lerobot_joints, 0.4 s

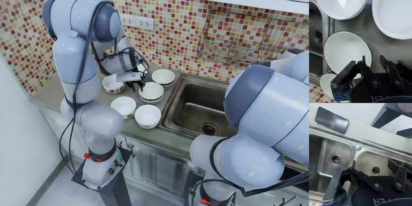R joints -2 -29 -18 -158 -14 125 -27, 315 -374 188, -9 -2 -100, -31 95 1, 88. L joints -8 2 14 -151 -27 152 15, 428 279 73, 5 -20 -98, -26 94 -20, 45. Camera -364 -148 903, 64 26 -73, 37 -93 -1
{"right_j1.pos": -2.1, "right_j2.pos": -29.2, "right_j3.pos": -18.1, "right_j4.pos": -157.8, "right_j5.pos": -14.0, "right_j6.pos": 125.0, "right_j7.pos": -27.0, "right_grip.pos": 100, "left_j1.pos": -7.9, "left_j2.pos": 1.6, "left_j3.pos": 14.2, "left_j4.pos": -151.1, "left_j5.pos": -27.2, "left_j6.pos": 152.4, "left_j7.pos": 15.1, "left_grip.pos": 51}

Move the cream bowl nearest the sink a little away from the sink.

{"right_j1.pos": -4.4, "right_j2.pos": -23.7, "right_j3.pos": -24.8, "right_j4.pos": -160.7, "right_j5.pos": -24.2, "right_j6.pos": 132.4, "right_j7.pos": -45.5, "right_grip.pos": 100, "left_j1.pos": -8.0, "left_j2.pos": 1.8, "left_j3.pos": 14.0, "left_j4.pos": -151.0, "left_j5.pos": -27.9, "left_j6.pos": 152.4, "left_j7.pos": 15.5, "left_grip.pos": 6}
